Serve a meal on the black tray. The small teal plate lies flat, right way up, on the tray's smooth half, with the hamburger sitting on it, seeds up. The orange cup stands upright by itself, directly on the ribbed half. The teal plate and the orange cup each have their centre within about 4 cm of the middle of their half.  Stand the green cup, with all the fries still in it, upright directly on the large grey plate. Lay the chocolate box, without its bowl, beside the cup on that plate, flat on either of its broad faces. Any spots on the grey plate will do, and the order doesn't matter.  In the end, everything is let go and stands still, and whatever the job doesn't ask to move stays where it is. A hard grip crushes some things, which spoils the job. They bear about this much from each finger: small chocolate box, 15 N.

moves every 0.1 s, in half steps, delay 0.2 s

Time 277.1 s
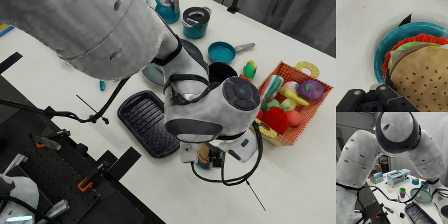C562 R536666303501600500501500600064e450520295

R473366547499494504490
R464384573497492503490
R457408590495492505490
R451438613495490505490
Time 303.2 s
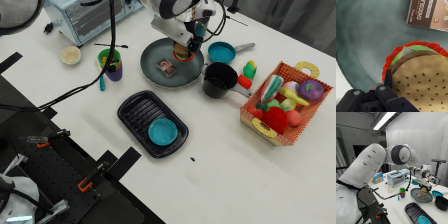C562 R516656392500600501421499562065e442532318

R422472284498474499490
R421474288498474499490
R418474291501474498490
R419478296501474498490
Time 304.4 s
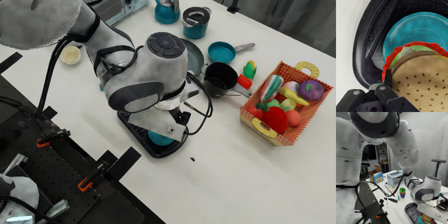C562 R500663323499600500407499537065e436508291

R484520491
R486508490
R487506488
R487506488
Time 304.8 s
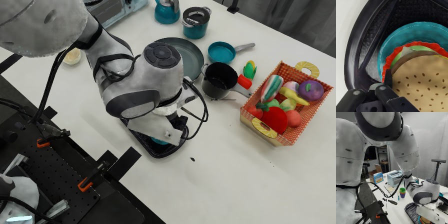C562 R499666323499600500407499536065e438509292

R487506488
R487506488
R487506488
R486506490
R486506490
R486506490
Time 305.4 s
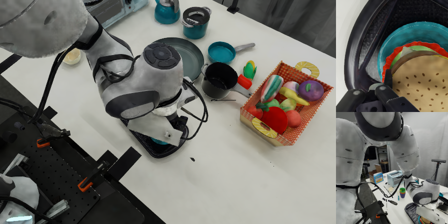C562 R499666323499600501407499536065e438509292

R486506490498500499524
R486504490498500499524
R486504490498500499524
R486502490501500498516
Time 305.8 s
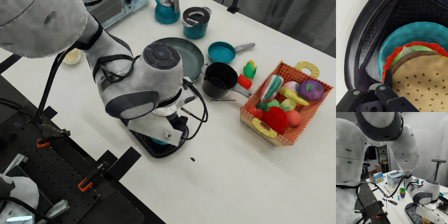C562 R499666323499600501407499536072e438509292

R489478493501500498506
R491454494
R494414498
R492380500
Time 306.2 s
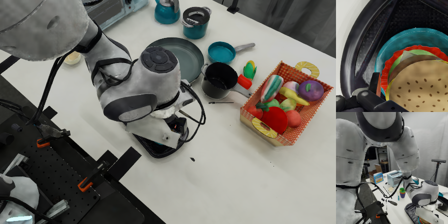C562 R498667322499600501407499536088e437509292

R475366510
R459364520497502503500
R434384544497504503500
R417404562495506503500
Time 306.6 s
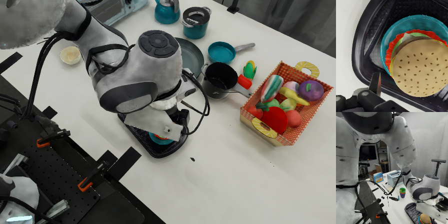C562 R499653325501600502406500535088e429504288

R396432586495506503500
R386452600495506503500
R381468609495508503500
R381478611495508503500
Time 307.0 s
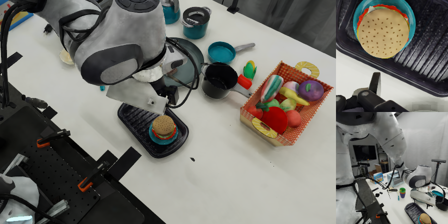C562 R487643339501600503407499537088e419499285

R385482610494508500500
R389484611494508500500
R396482615494508500500
R404484617494508500500
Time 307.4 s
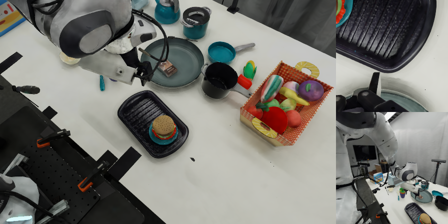C562 R469642358500600503408499539088e415499288

R420490605493508502500
R434494592491508502500
R455498567491506502500
R470498550492504500500
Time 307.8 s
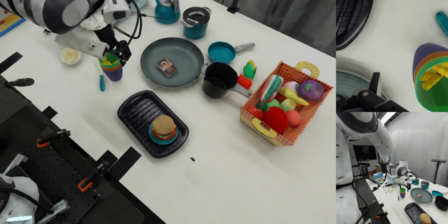C562 R454640375500600504409498541088e413499292

R486496527492504500500
R496496514492504500500
R503494503492504500500
R504492499492504500500
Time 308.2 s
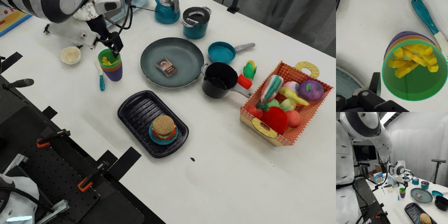C562 R449641381500600504409498541088e413501296

R505492497492502500500
R505490497492502500500
R502492499494502498500
R502496499
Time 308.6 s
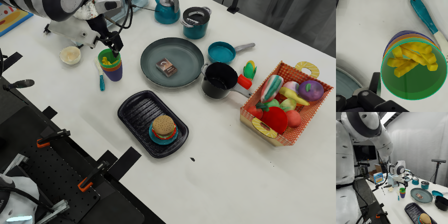C562 R449641381499600502409499542088e414501296

hold
hold
hold
hold
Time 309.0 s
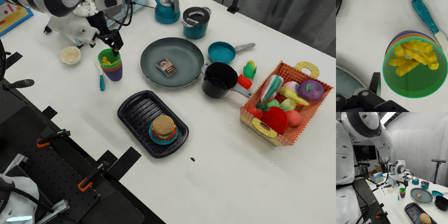C562 R450640381500600501410500543088e414501296

hold
R506518502
R509534505
R511546507
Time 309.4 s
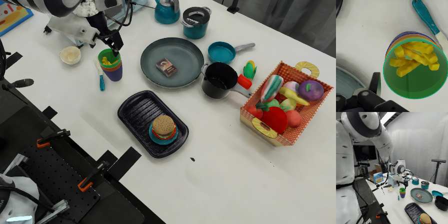C562 R450640381500600500410500543088e414501297

R509550511
R507544514
R505534514
R505520514
